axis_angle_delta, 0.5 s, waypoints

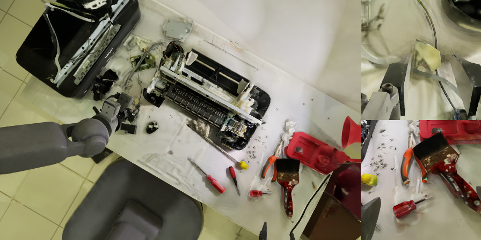R 295 -339 164, 78 20 -60, 24 -97 0, 88. L 354 297 18, 50 5 -86, 11 -99 1, 36. Camera 360 93 928, 4 3 -100, 58 -81 1

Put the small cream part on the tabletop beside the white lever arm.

left position: 0.2 0.1 -0.8; rotation: 0.43 0.85 -0.31 0.2; gripper: 3.7
